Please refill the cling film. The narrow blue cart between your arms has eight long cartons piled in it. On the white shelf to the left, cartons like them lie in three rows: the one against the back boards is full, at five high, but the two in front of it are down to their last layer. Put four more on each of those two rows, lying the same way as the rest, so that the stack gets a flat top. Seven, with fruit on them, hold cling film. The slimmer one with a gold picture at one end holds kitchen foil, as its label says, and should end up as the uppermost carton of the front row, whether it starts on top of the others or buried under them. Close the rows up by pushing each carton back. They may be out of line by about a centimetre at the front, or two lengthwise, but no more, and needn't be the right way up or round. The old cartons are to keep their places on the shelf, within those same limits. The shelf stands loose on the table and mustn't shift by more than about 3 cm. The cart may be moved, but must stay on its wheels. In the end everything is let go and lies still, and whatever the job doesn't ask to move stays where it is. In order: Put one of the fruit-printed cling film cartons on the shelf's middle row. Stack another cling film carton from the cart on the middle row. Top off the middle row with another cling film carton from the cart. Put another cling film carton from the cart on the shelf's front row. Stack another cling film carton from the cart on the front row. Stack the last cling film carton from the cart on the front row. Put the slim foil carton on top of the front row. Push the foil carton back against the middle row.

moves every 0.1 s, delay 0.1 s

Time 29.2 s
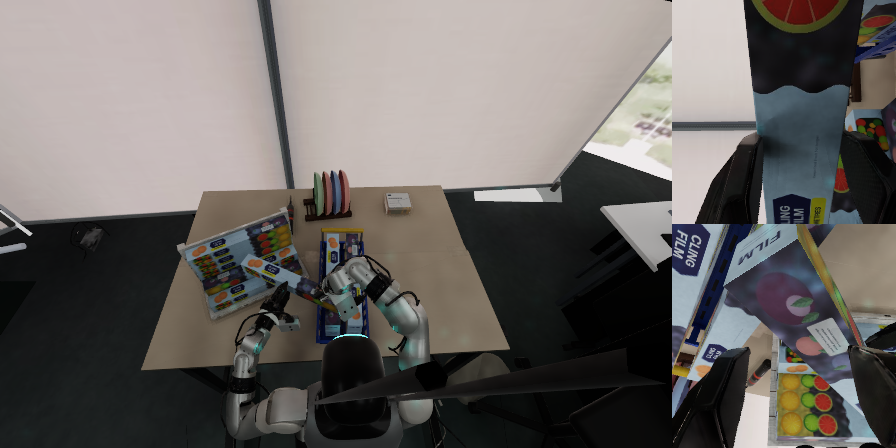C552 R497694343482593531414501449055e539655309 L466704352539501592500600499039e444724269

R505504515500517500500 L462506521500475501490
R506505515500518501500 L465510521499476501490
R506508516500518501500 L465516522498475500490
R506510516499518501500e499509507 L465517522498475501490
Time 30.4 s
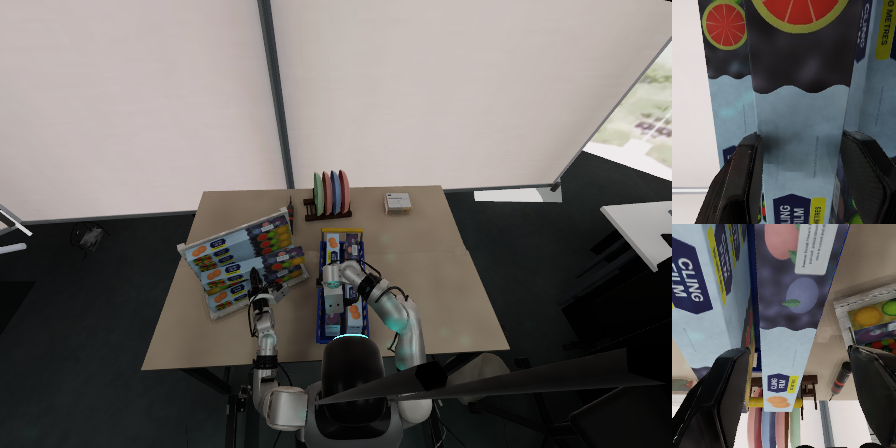C552 R500707354499594535400501495055e537660313 L437717370467502595502600498039e456731283

R504508503501503499500 L494506507500494502490
R504506504501503500500 L496504506500495502490
R503506503 L497503506500495502490
R503505504501503500500 L499502506500496502490
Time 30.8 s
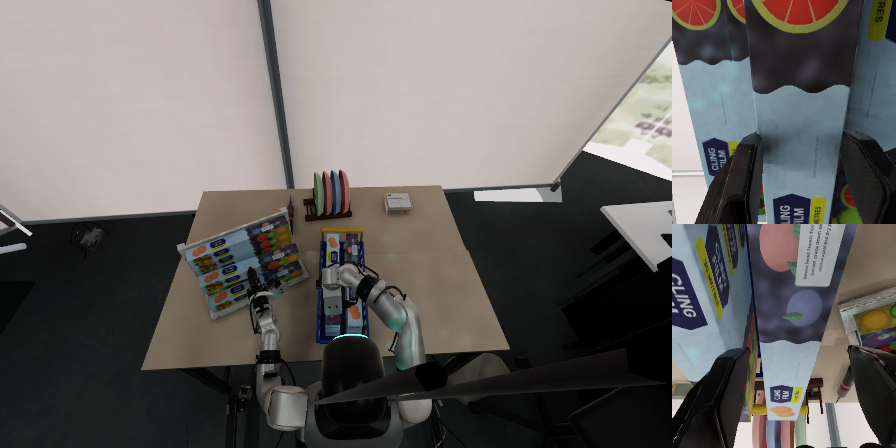C552 R500710355500593536400501497055e537661313 L433720372460503591502600497039e458731286

R503504503 L499502506500496502490
R503504503 L499502505501497502490
R503503502 L501500504
R503501503 L503498503
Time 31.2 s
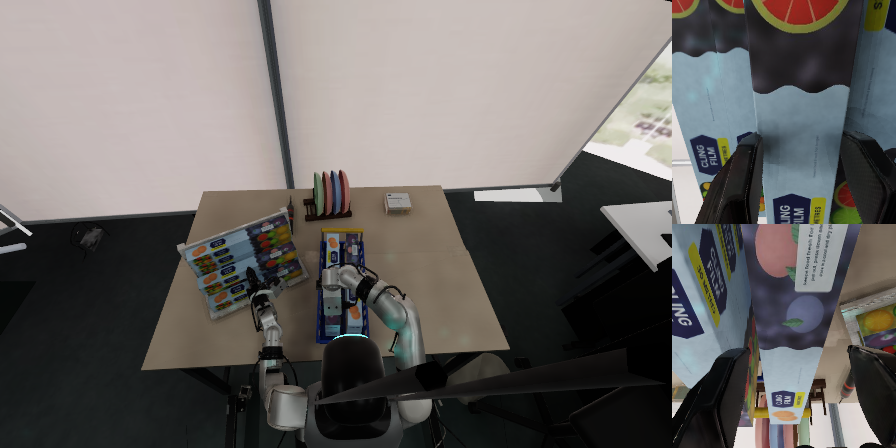C552 R500712355500593536400500499055e537661313 L431722373455503589502600497039e459731288

R503500502 L505496502
R503500503 L505496502
R503500503 L505496502
R502500502 L505496502
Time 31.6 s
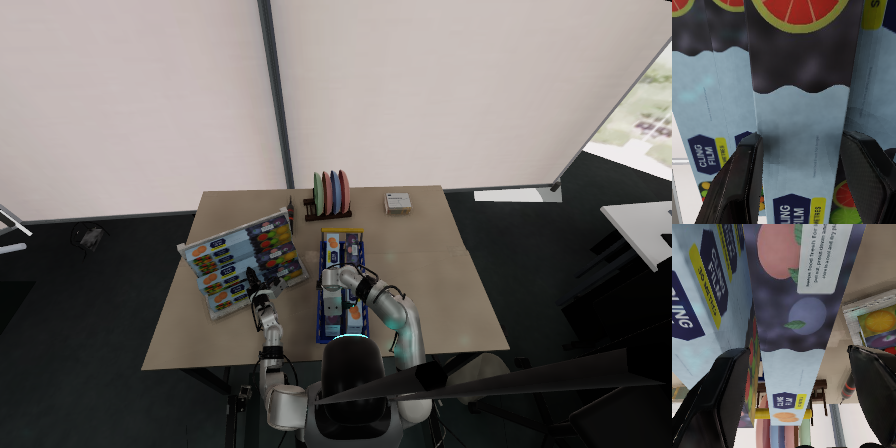C552 R501712355500593536400501499055e537661313 L432722373454503589501600498039e460731288

L503497501
L502498501
L501498501
hold
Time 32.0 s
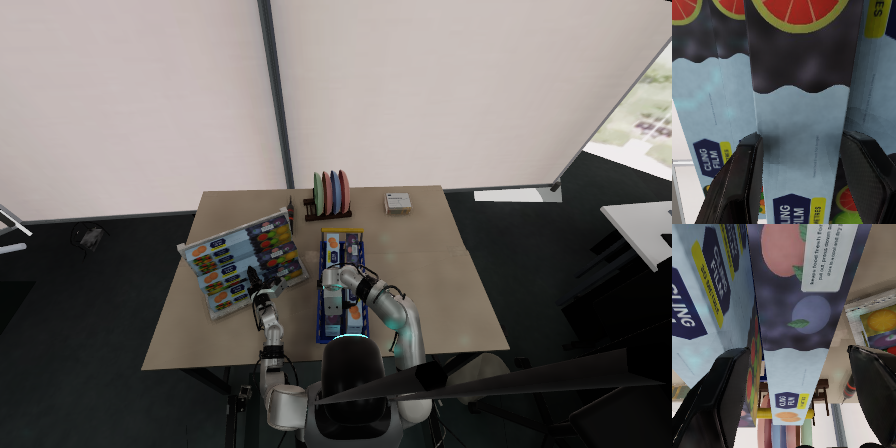C552 R501712355501593536400501500055e537661314 L432721374455502589500600498039e460731289

hold
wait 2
R500506501 L500502500
R501512501 L499503500
R501515500 L499504501
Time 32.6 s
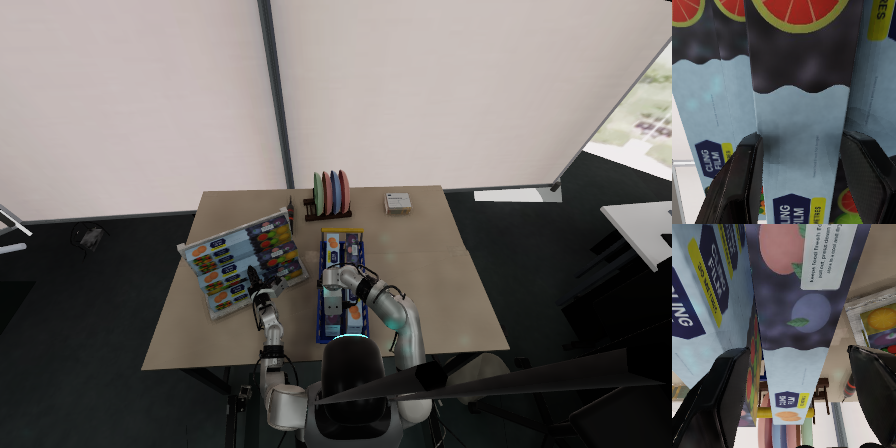C552 R501713356500593537400500500055e537661314 L432721374455501589500600498039e460731289

R500514499 L499506501
R500512500 L499506501
R500511499 L499505500
R499511499 L499504501
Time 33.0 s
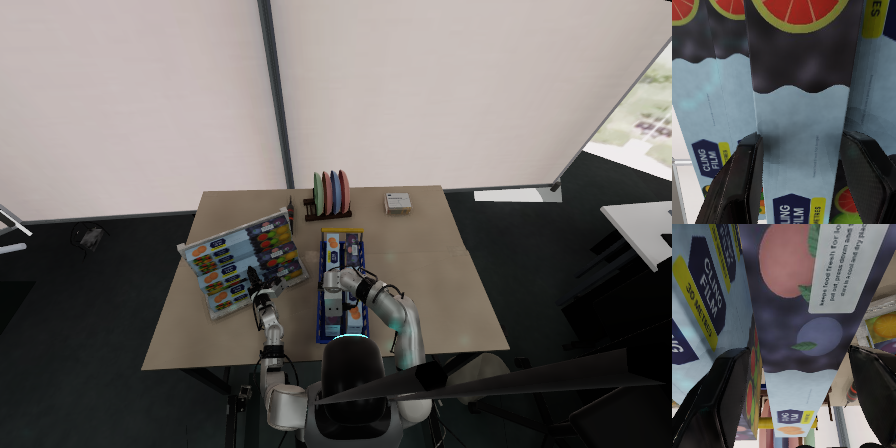C552 R501717356500593537400500501055e537663315 L432722374454501589499600498039e460731289

R499511499 L499504501
R499510499 L499505500499499499490
R499506498 L499504500
R499504498 L499503500
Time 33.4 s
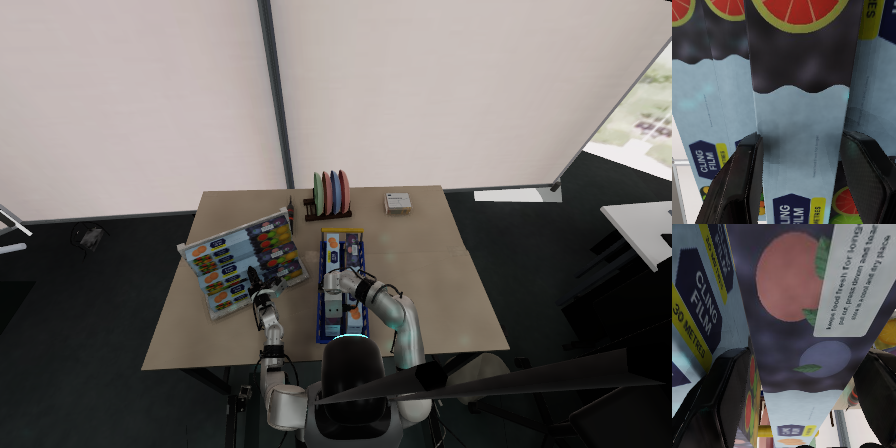C552 R501720357500593537400500501055e537664315 L432722374455501589499600498039e460731289

R499503498 L499503500
R499503498 L499503500
R499502498 L499503500
R499502497 L499502500
R500502498 L499502500
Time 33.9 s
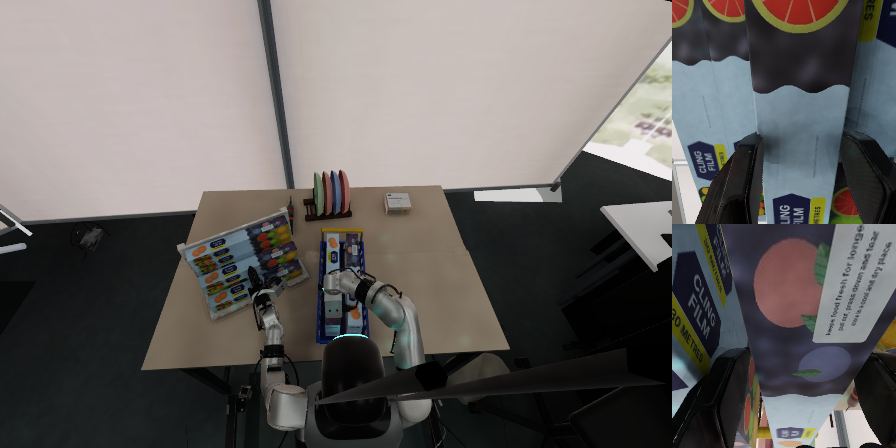C552 R501720356500593537400500500055e537664315 L432723374455501589500600498039e460731289

R500501499
hold
hold
R500500500500500500472 L500501500500500500524
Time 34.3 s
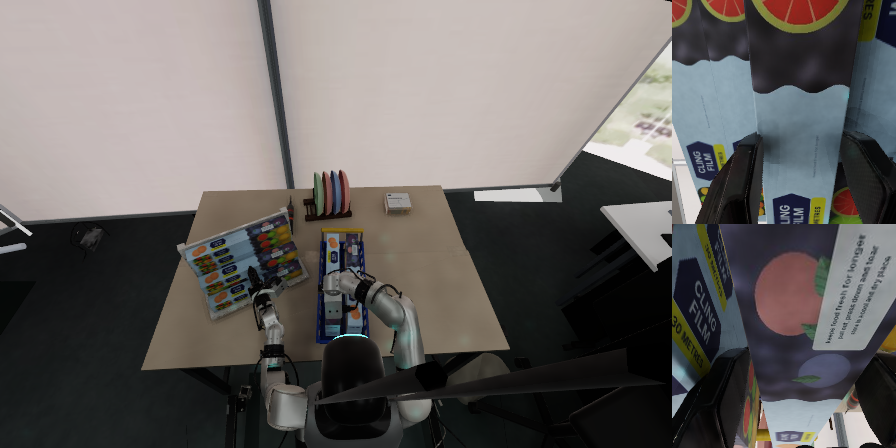C552 R501720356501593536400501500055e537664315 L432723374454501589500600498039e460731289

R500500500500500500472 L500501500500500500524
R500500500500500499484 L500501500499500500516
R500500500500500500490
R500500500500500500491
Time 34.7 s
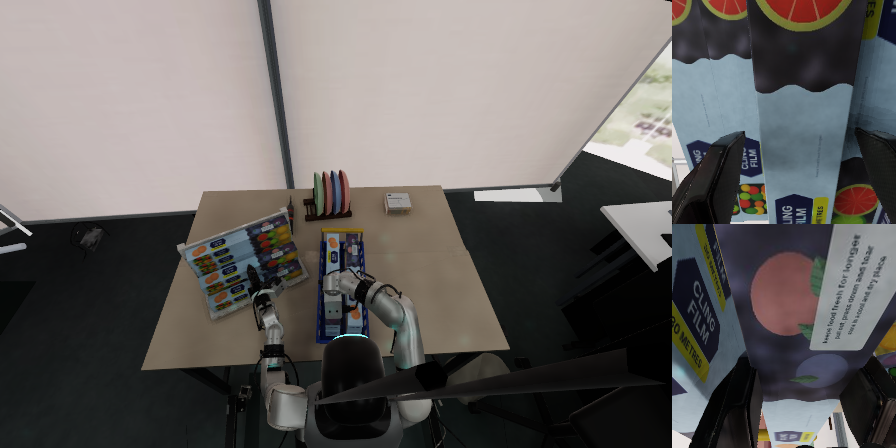C552 R501720356501593536400501500037e537664315 L432723374454501589500600498062e460731289

R500500500499500500491
hold
L504499492
L508499484
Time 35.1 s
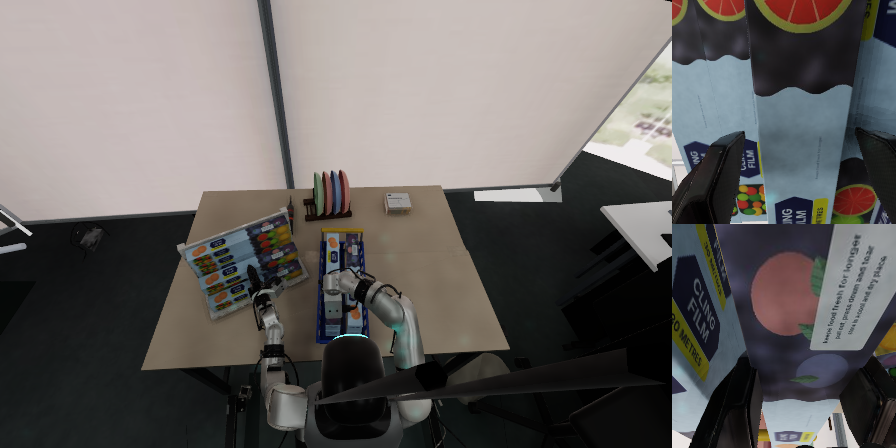C552 R501720356501593536400501499037e537664315 L432723374454502589500600497062e460731289

L508495483
L508490487
R499495499 L503481494
R499491498 L500476499
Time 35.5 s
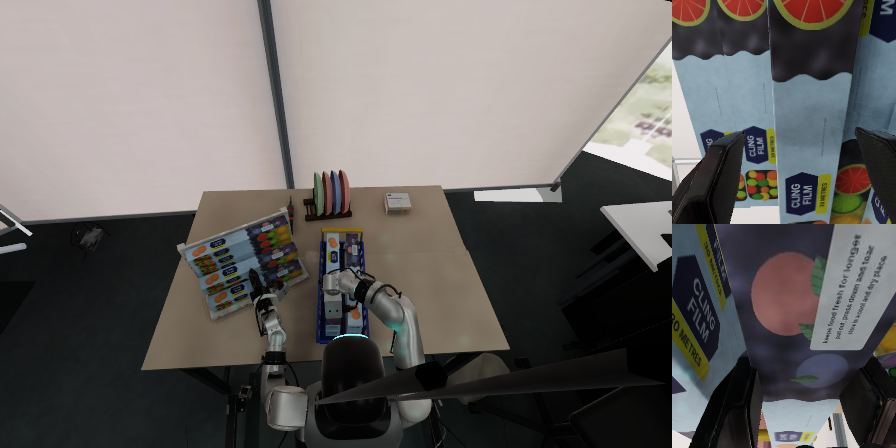C552 R501720356501593536400501499037e537664315 L435721370454502589500600498062e460732285

R496487493500497501490 L496484507
R492484488501493501490 L493493513
R490487483501491501490 L490503516
R489492480500490501490 L488506516
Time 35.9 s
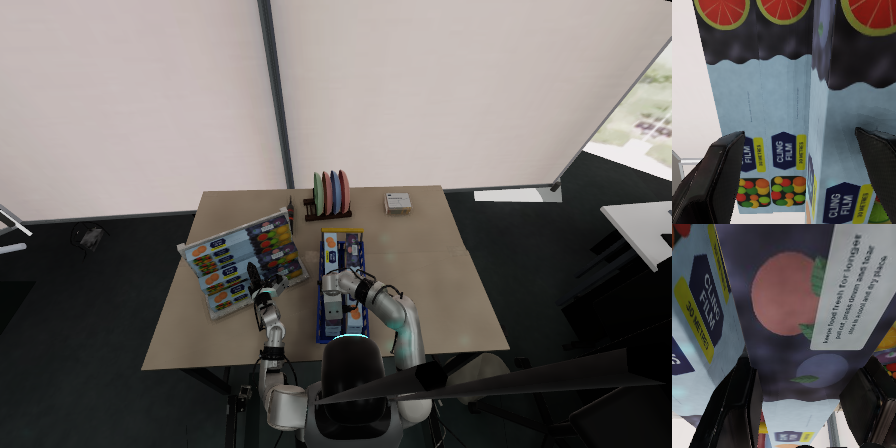C552 R500717354500593536400502495037e537662314 L434714373455500589498600499062e459730289

R489496480500489501490 L491507510
R488496482501489501490 L494506504
R489497485501489501490 L501504490
R489496488501489501490 L507502480
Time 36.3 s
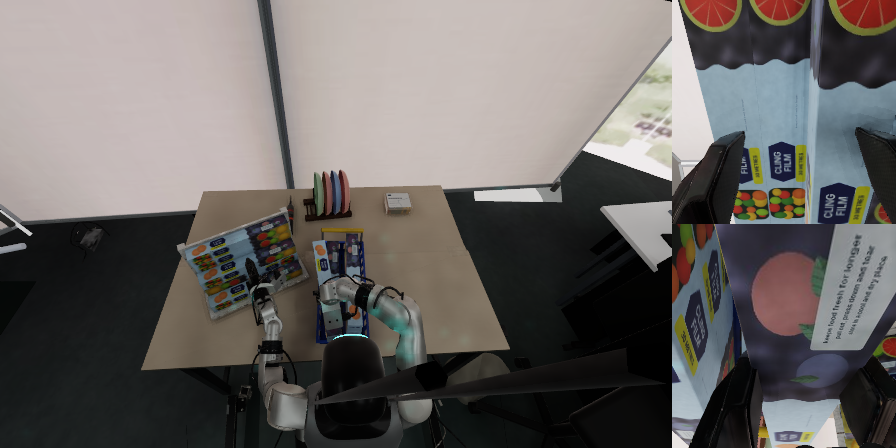C552 R497716346495594534402502482037e538659312 L432715376455501589498600498062e458729291

R490496490501489501490 L512498475500507499500
R490496490502489501490 L515492477502515500500
R490497490502488501490 L517493477501521499500
R490497491501488501490 L519494477501523498500
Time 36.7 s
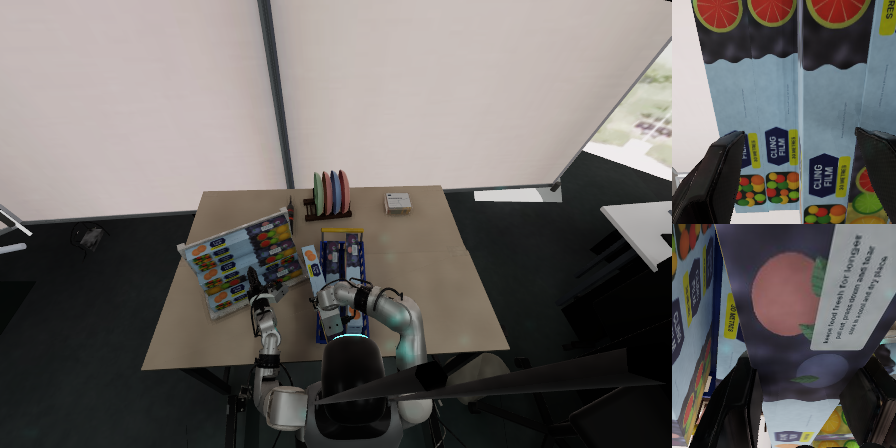C552 R494716342490594533405501469037e537658311 L436716368464503593498600496062e455731282

R490497492501488500490 L521494476502523498500
R490497493501489500490 L521495475502523498500
R489496494502489501490e500503502 L520495474502523498500
R489496495502489501490e501503503 L520495473502522498500
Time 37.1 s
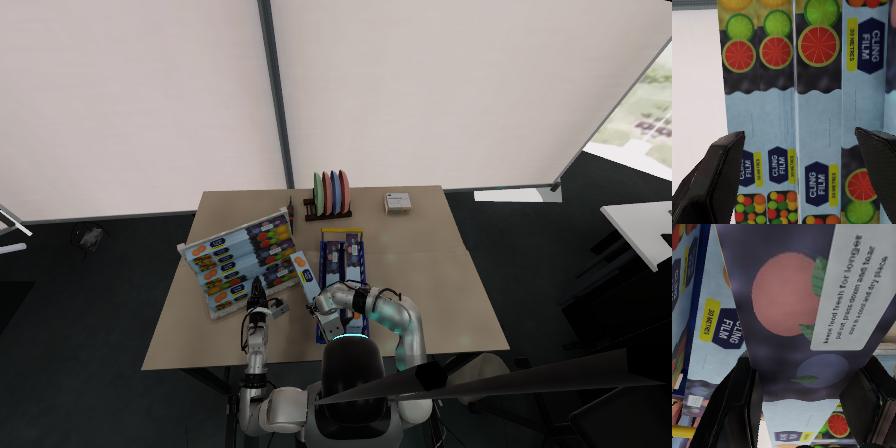C552 R491717339486594531410501456037e537658311 L443716359491503600498600496062e449728269

R489496495501488501490 L520495473502522498500
R490496496501489501490 L519496473502522498500
R490497495501489501490 L518496473502522498500
R490498495501489501490 L516498472501521498500
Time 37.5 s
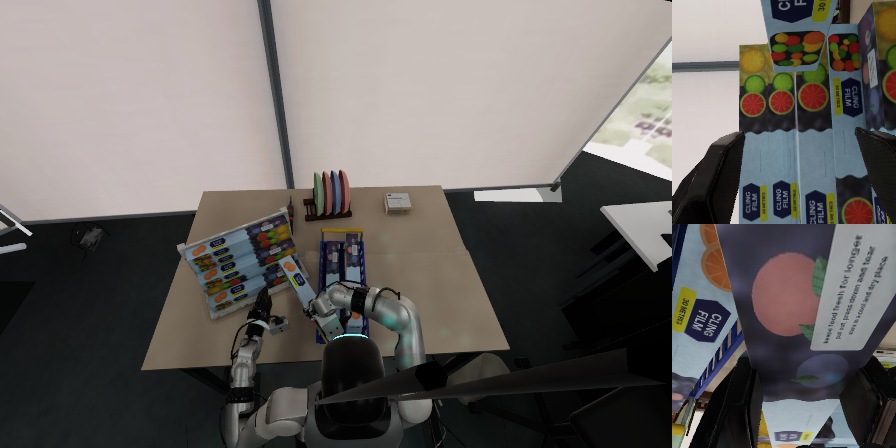C552 R488716336482594529417501445037e536659312 L452715350519502598498600498062e445723260

R490498495501488501490 L516498472501521498500
R490498496501488501490 L515498472500521498500
R490497496501489501490 L515498472500521498500
R491497496501490501490 L514498471500521498500
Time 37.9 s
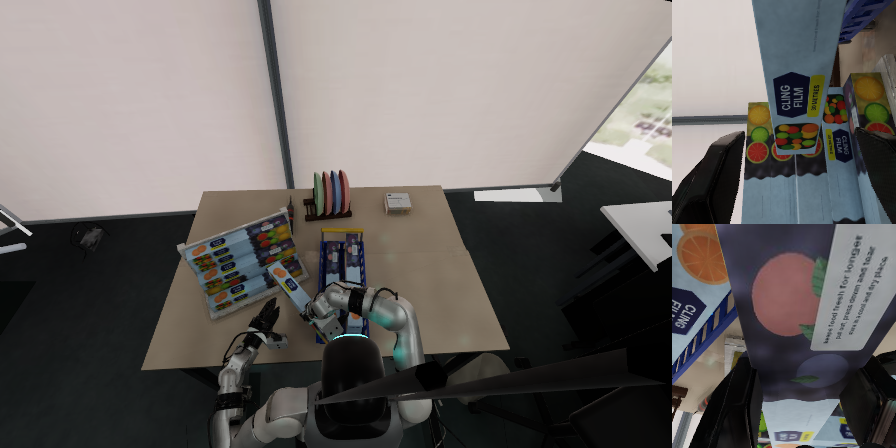C552 R485716334478594526425501434037e535660312 L460716341546502589498600499062e441718257

R494497498501494501490 L517499478500519498500
R497498500501497501490 L517499486500515498500
R498498500 L516499491500512498500
R498498500 L509501494499507498500
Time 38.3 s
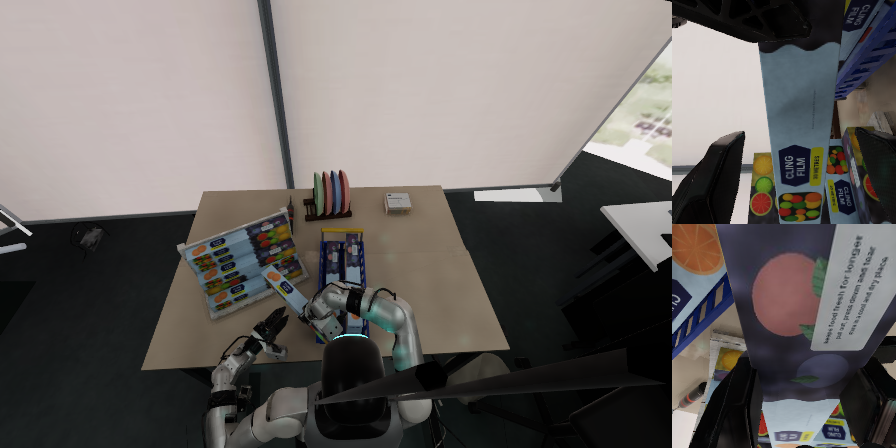C552 R483716333476594525430501429037e534660312 L468715335565501576498600500062e439715258

R498498500 L505501500498503499500
R498498500 L503501504
R498498500 L503500506
R499499501 L502499506
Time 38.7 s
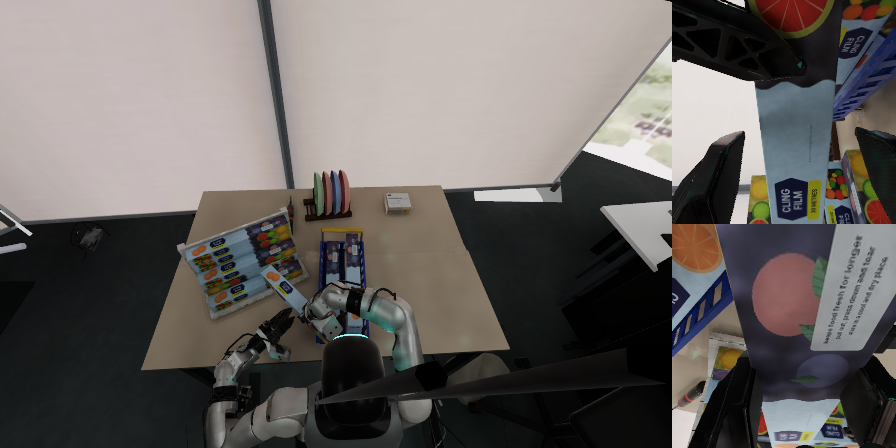C552 R483716333476594525430501428037e534660312 L473716335570502571498600499062e438715260

L502499506
L502499506
L502499505500499498500
L499499503
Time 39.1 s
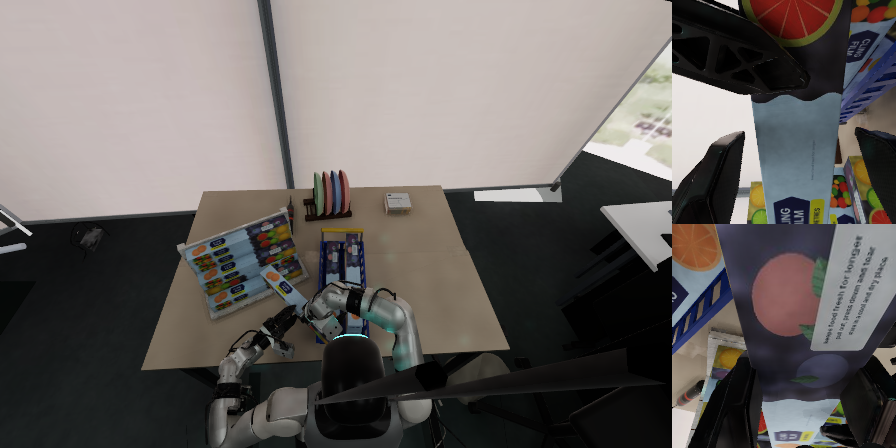C552 R483716333475594525430501428037e534660312 L475715337570502571498600500062e438716261

L497500502
L495501501
L494500501
L494500501499498499500
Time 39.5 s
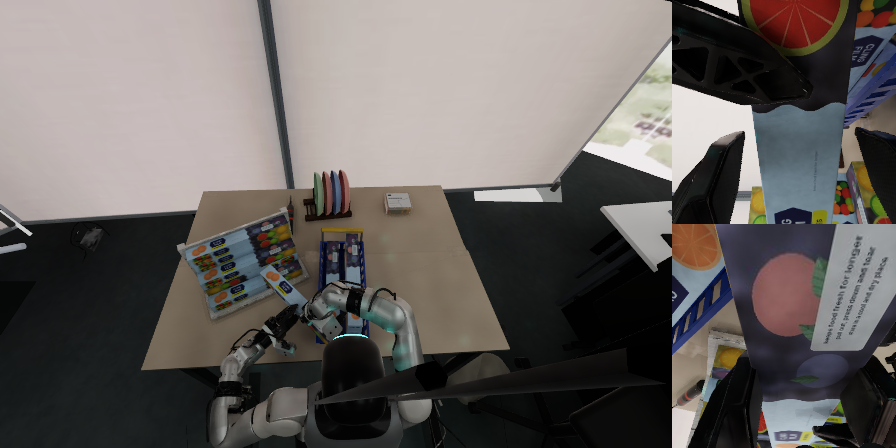C552 R483716333475593525430501428038e534660312 L476715337571501570498600500062e438716262

L494500501
L495500501
L496499501
L498499500
hold
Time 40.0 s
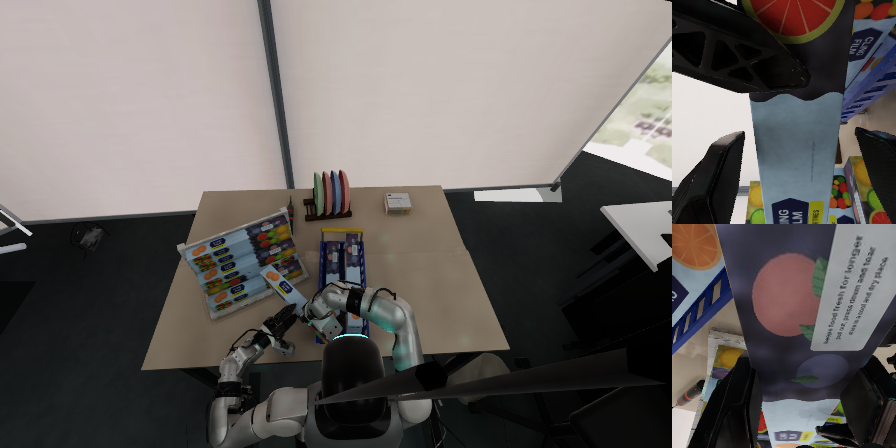C552 R483716333475593525430501428038e534660312 L475716337570501571499600499062e438716262

hold
hold
hold
L501499501500500500465
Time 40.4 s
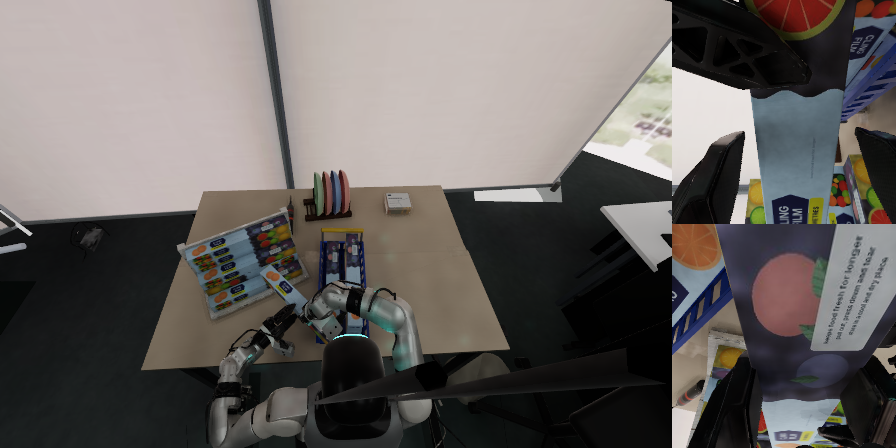C552 R483716333475593525430501428038e534660312 L474716337570501572499600499062e438716262

L501498502500500500465
L502498502500500500479
L501499501500500500489
L501500501500500500489
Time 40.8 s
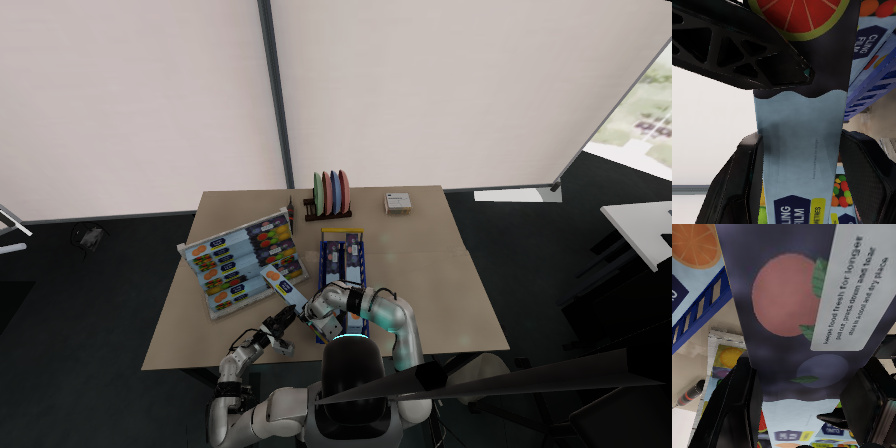C552 R483716334475593525430500429037e534660312 L474715338570501572499600499039e438716262

L501500501500500500489
R500500499500500500520
R500500498499500500520
R500501498499499500512
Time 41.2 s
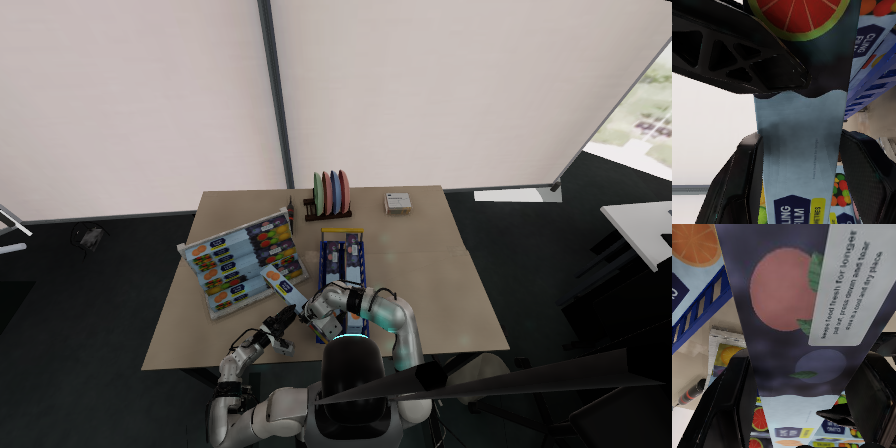C552 R483716334474593526430500429049e534660312 L474716338569502572499600498039e438716262

R501501498 L501498500
L501498500
hold
R503486497
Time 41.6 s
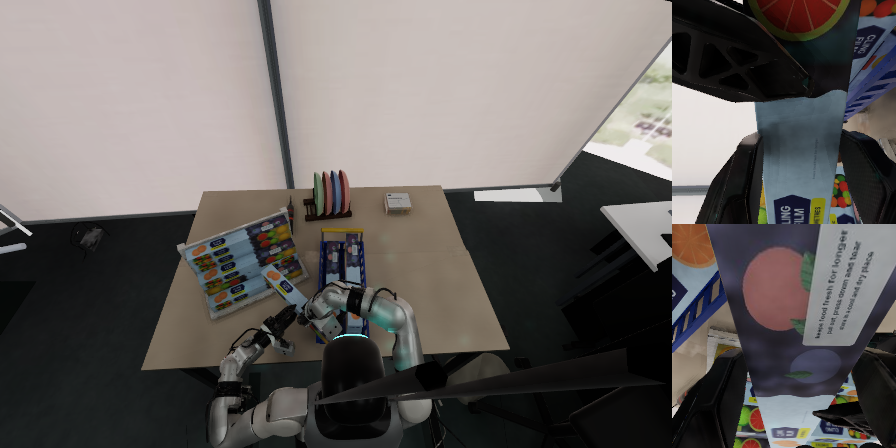C552 R483716334474593525430500428055e534660312 L475715338570502572499600499039e438716262

R505471495
R506461493
R504472494
R507485500498504501500 L493499503500493500490
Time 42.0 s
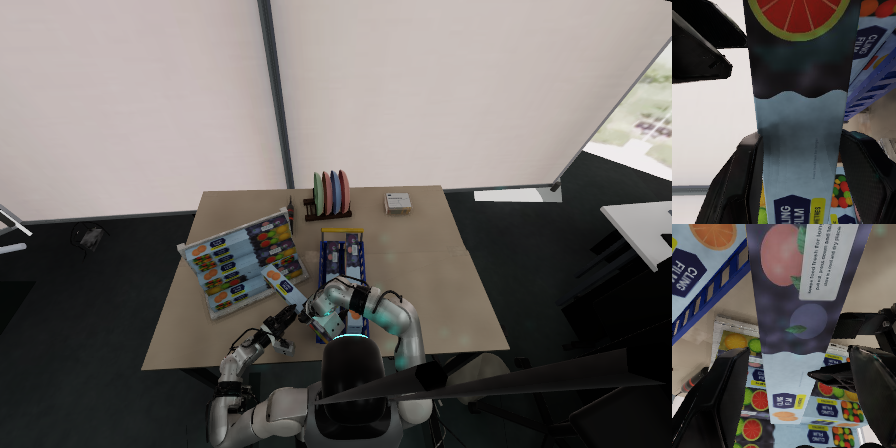C552 R484706332475593526431501428055e535656309 L475715338570502572499600499039e439716262

R511492506499508501500 L487499506500485500490
R518491512499512500500 L481498509500480501490
R522491515499515500500 L479496510500478502490
R524490517499516500500 L479494511500478502490
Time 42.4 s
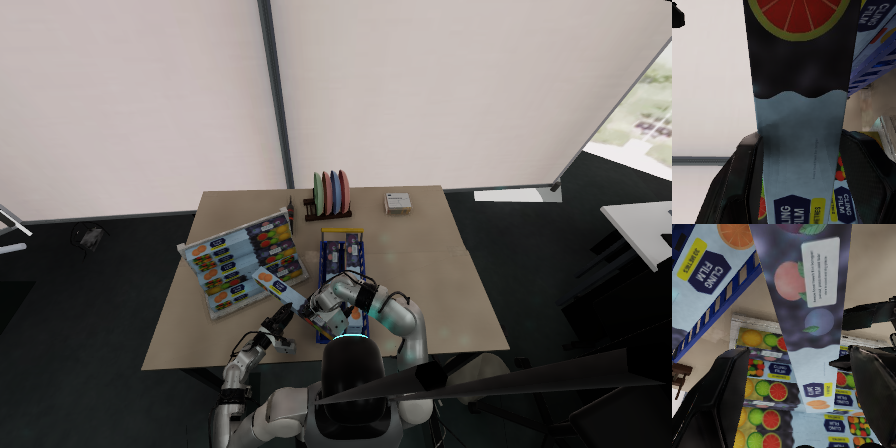C552 R488702335477593528425501434055e538654308 L471715340557501582501600499039e441718258

R525489518499517501500 L478494510500478502490
R524489518499517501500 L478492510500478502490
R524489517499517500500 L477490509500478503490
R524488518500517500500 L476487512500478503490
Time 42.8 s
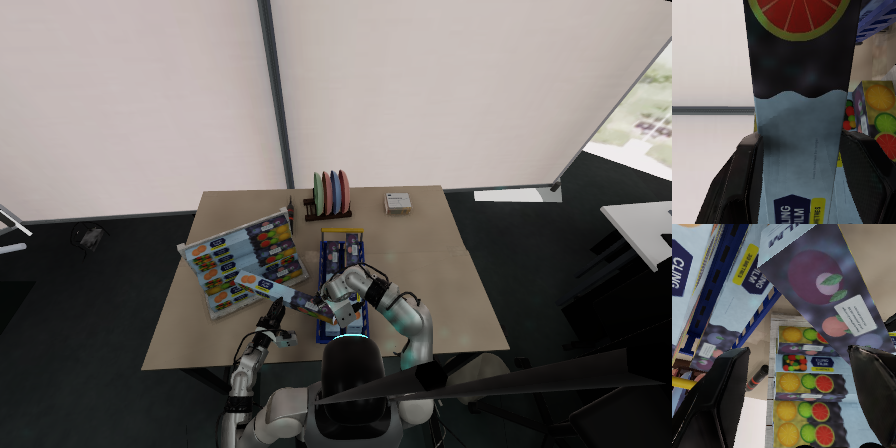C552 R497698341483593532413501450055e542653308 L463712343533501594501600499039e445722256

R525488518500517501500e509503503 L475484514500478502490
R525490518500517501500e510504504 L474489520499477502490
R524492517499516501500 L474495524498478502490
R521498516499515501500 L473502528498478502490
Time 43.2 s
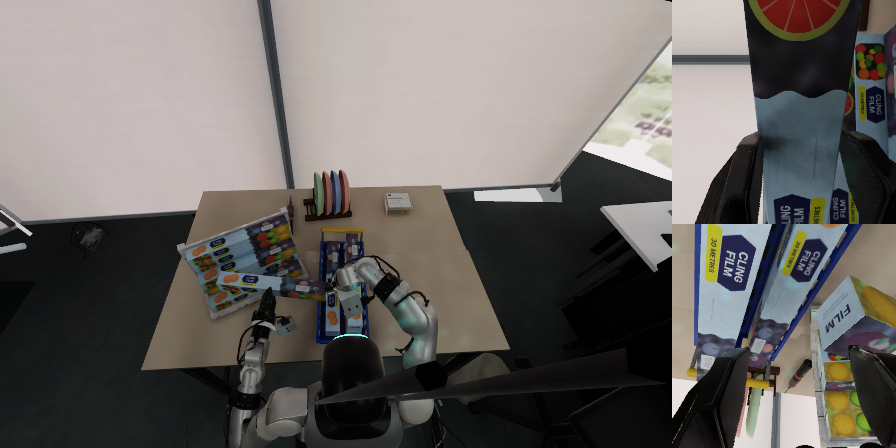C552 R505695347490593535405502468055e545653308 L455706349508500600501600500039e447726261

R522504516499516501500 L472507531498478502490
R516505511500512501500 L478510522497484502490
R514513510500512501500 L480510522497485503490
R515522510499512500500 L479508525498484503490
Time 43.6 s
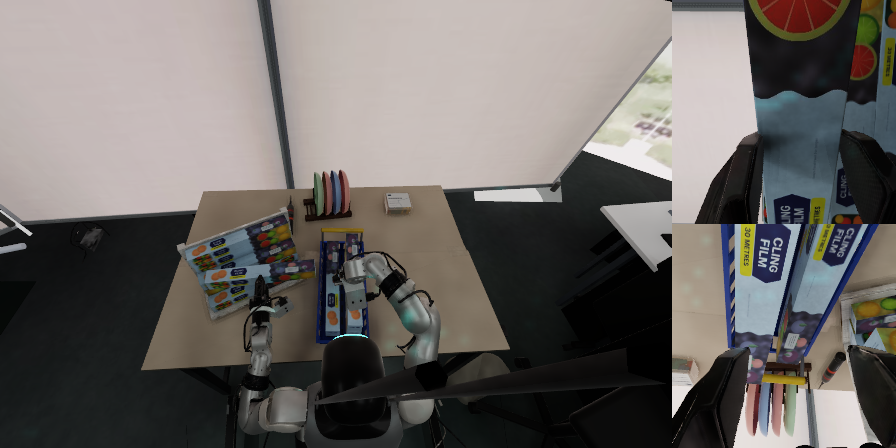C552 R511695352494593536401500483055e547654309 L446707358486501599501600499039e449729273

R514521510500510499500 L481506523499485502490
R511519508500508499500 L483507520498487503490
R508517506501506499500 L485506518498489503490
R507517505500505499500 L487503518499489503490
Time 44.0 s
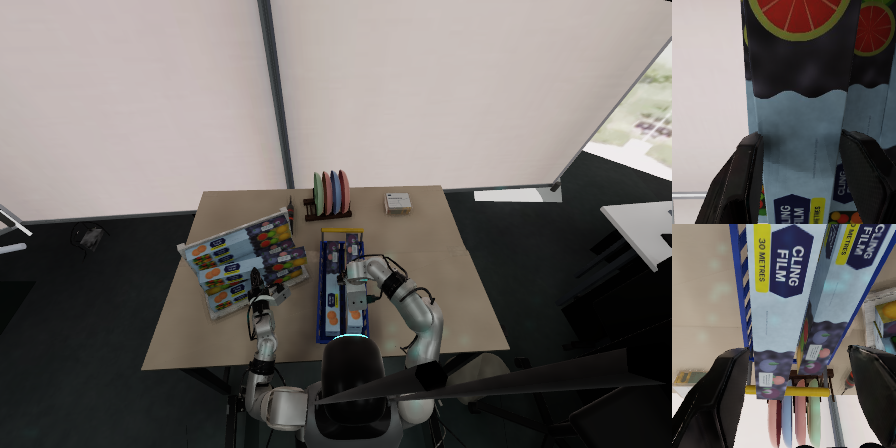C552 R515702354498593535400500493055e549656310 L440709366470502595502600498039e452729281

R506515504500504499500 L489502514500491503490
R506512504500504500500 L492500511500492503490
R505509503501503500500 L493498509500494504490
R504508503501503500500 L495497508500495504490
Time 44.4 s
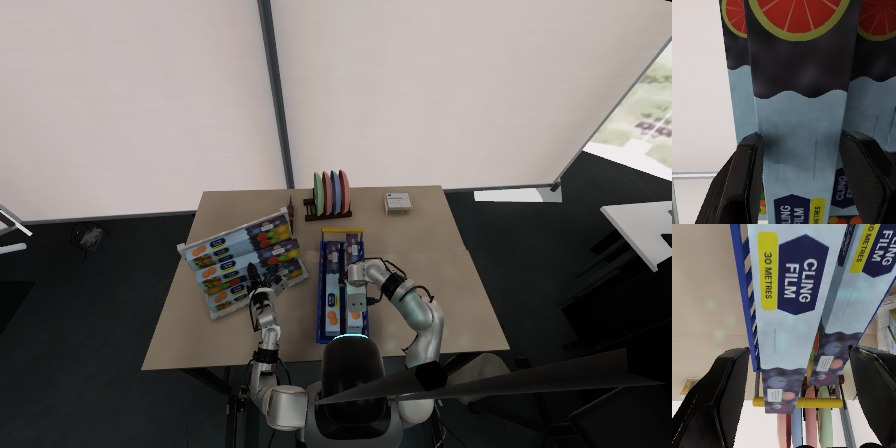C552 R516707355499594535400501497055e550657311 L436711371460504592502600497039e454728287

R504508502 L496497507501496503490
R504507502 L497496507501496503490
R504507502500502499500 L497496508501496503490
R503505503 L498496507501497503490
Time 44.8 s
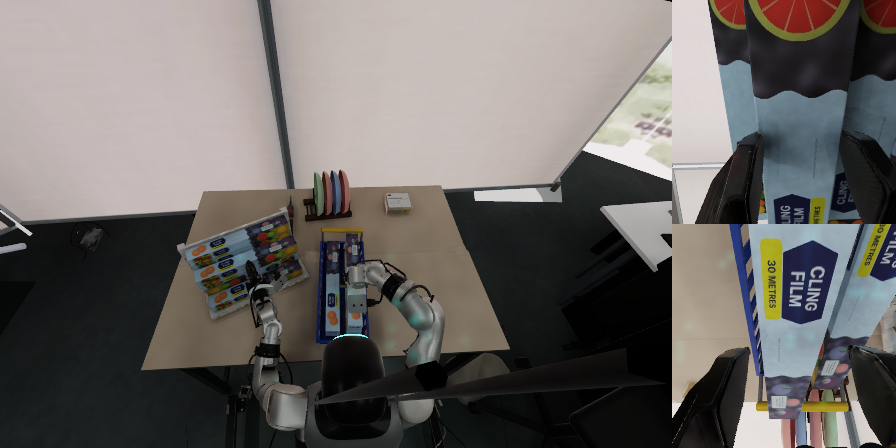C552 R517709356500593536400500499055e550657311 L433711373456504590502600497039e455728290

R503503502 L500496504501498503490
R502502502 L502495502501499503490
R501501502 L502495501501500503490
R502501501 L502494501501500503490
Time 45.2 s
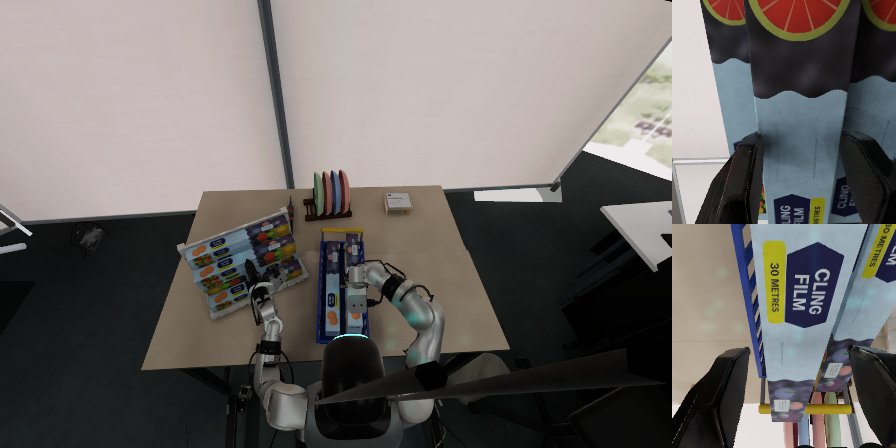C552 R517710356500593536400501499055e550658311 L432712374454503589502600497039e456727291

R501501501 L503494501501500503490
L503494501
L501496501
L501498500
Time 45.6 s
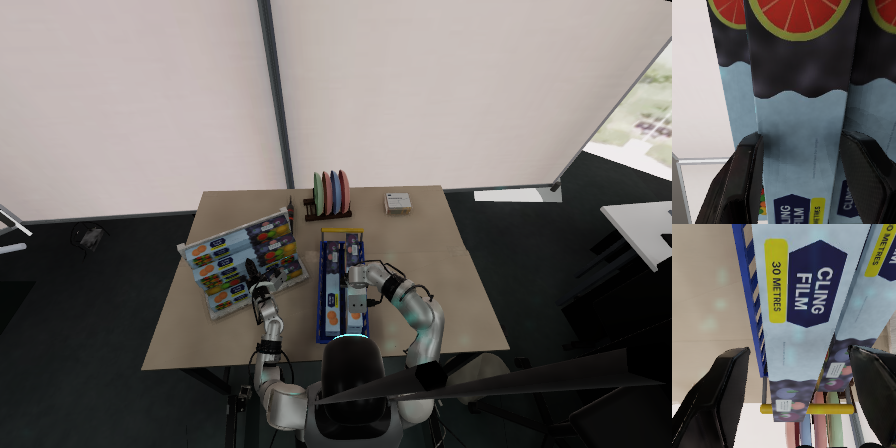C552 R518710356501593536400501500055e550658311 L433711375454502589499600498039e456727292

hold
hold
R500507500 L500501501
R500513500 L500502501
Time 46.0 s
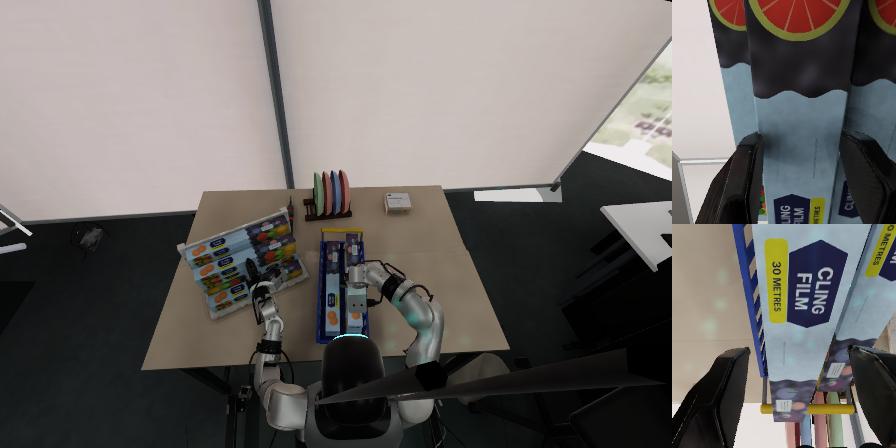C552 R518710356501593536400501500055e550658312 L433711375454502589499600497039e456727292

R500516499 L500503501
R500513499 L500504501
R500511500 L500504501
R500509500 L500504501
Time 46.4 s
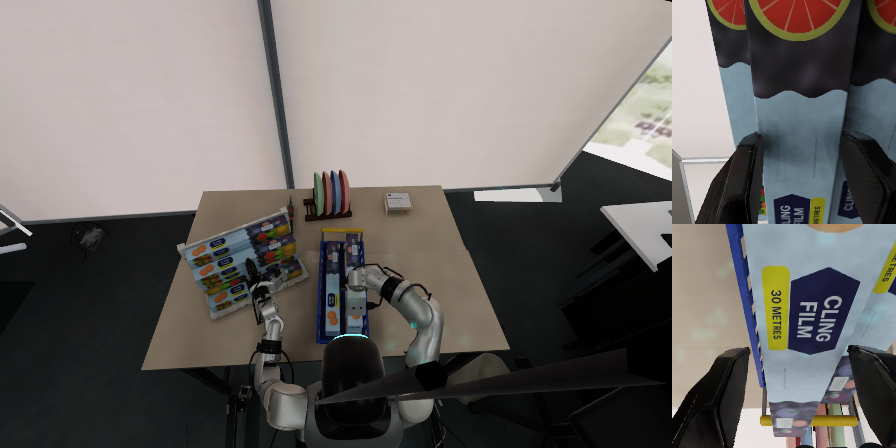C552 R518715356501593536400501500055e550659312 L433711375453501588498600498039e456727292

R499508500 L501504501
R499508499 L501505501
R499509499 L501505501
R500506499 L501504501
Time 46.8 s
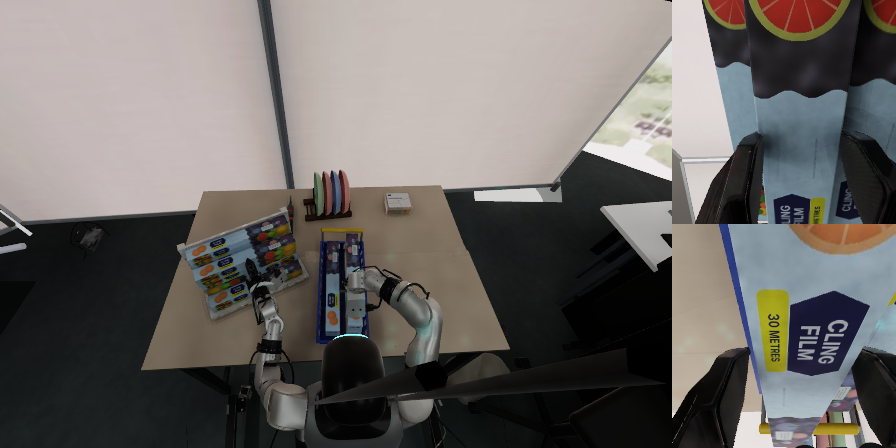C552 R518718356501593536400501500055e550660313 L433711375453501588498600498039e456727292

R500503499 L501503501
L501503501
L501503500
L501503500
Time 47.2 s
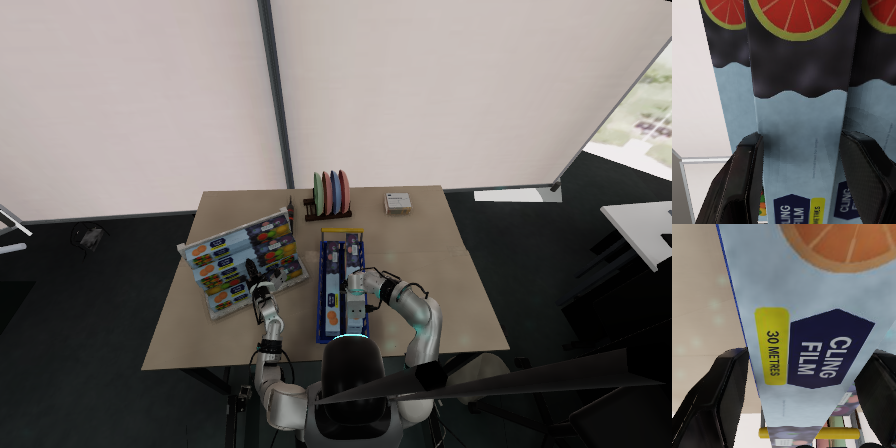C552 R518719356501593536400501500055e550660313 L433712375453501588498600498039e456727292

L501502500
hold
hold
R500499500500500500472 L500501500500500499524
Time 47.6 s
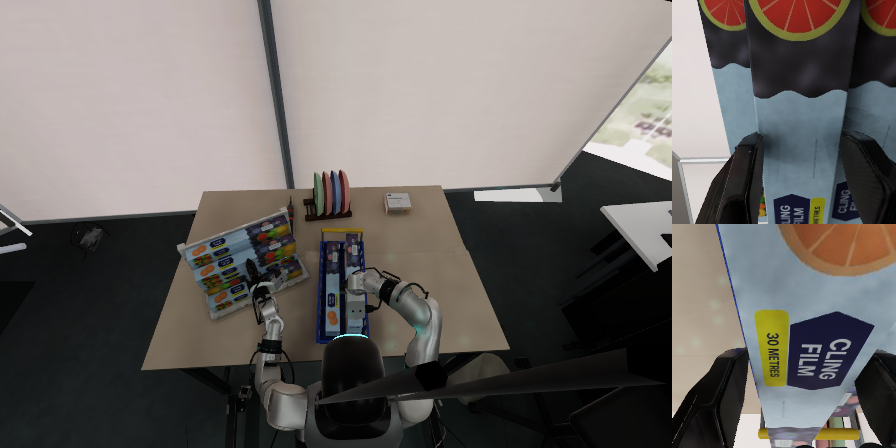C552 R518720356501593536400501500055e550660313 L433712375453501588499600498039e456727292

R500499500500500500472 L500501500500500499524
R500499500500500500484 L500502500499500499515
R500499501500500500490
R500500501500500500491
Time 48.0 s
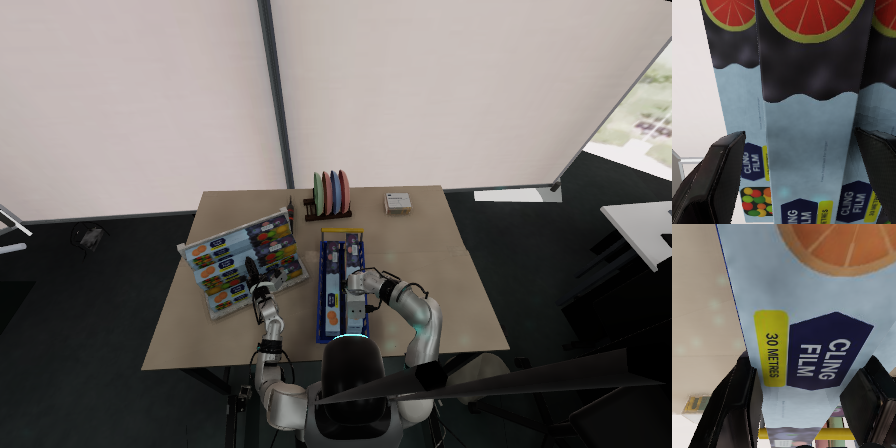C552 R518720356501593536400501500037e550660313 L433712375453501588499600498061e456727292

R500499501500500500491
hold
L503500493
L507500486
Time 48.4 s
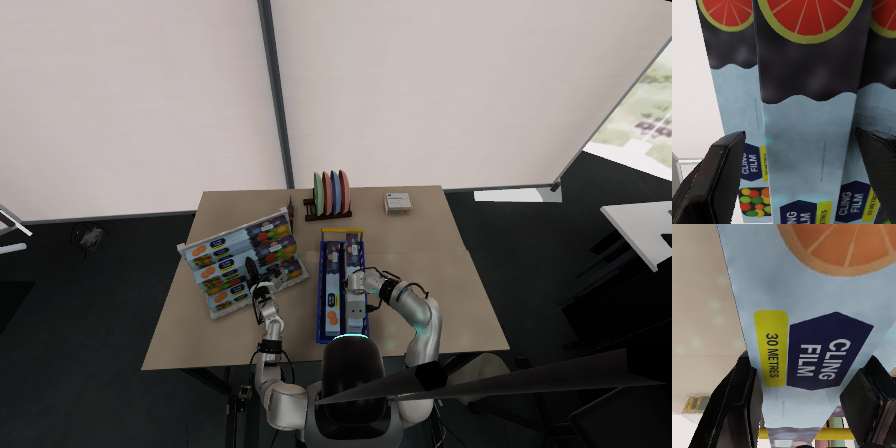C552 R518719356501593536400501500037e550660313 L433712375454502589500600498061e456728292

L507495484
L507489487
R498494498500499501490 L503480495
R496488496500497501490 L499475500
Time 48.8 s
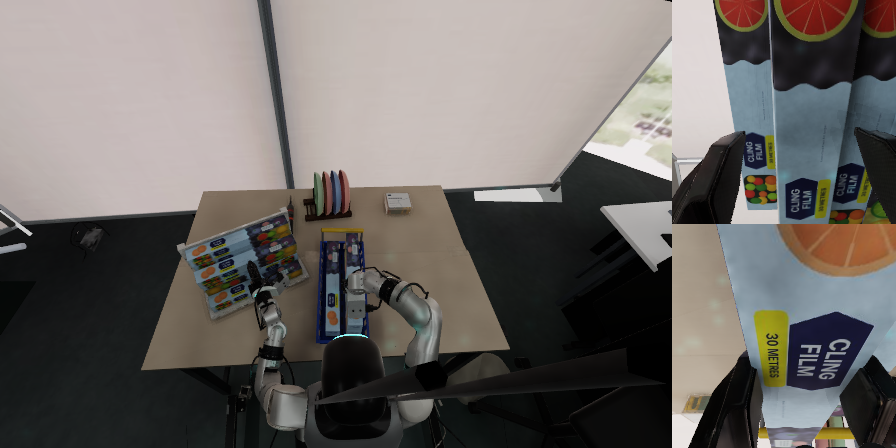C552 R518719356501593536400501500037e550660313 L436710371454502589501600498061e456729289

R491487491500492500490 L494482508
R487488488500489501490 L492493512
R485493486500487501490 L490503515
R485497484500485501490 L489504515
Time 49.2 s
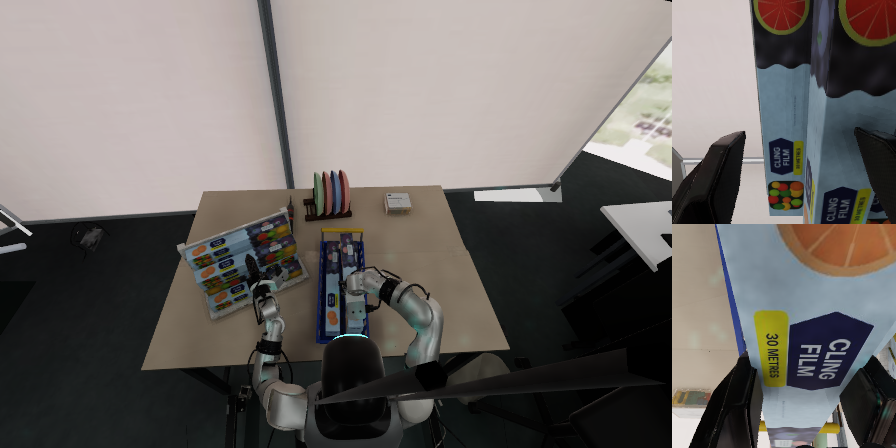C552 R515716353498594535400501491037e550659312 L435704374454501589500600499061e455726293

R486498487501485500490 L491503510
R486498489501485500490 L494503504
R486498492501485500490 L501501491
R485498492501485500490 L506499480
